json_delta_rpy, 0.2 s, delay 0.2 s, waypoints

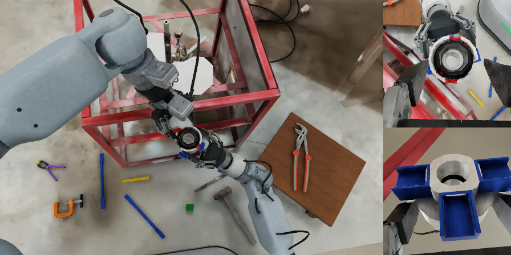R 380 -83 579, 38 73 57, -89 46 1, 76. L 388 -70 645, -34 -37 -86, -73 68 0, 63. Camera 170 -26 1297, 32 -9 -94, -14 -99 5

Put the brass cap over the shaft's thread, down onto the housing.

{"right": {"position": {"x": -4.5, "y": -4.0, "z": 9.8}, "rotation": {"roll": 1.1, "pitch": 2.6, "yaw": 2.8}, "grip": 0.34}, "left": {"position": {"x": -19.9, "y": 39.7, "z": 4.1}, "rotation": {"roll": -5.5, "pitch": -3.6, "yaw": -8.3}, "grip": 0.56}}
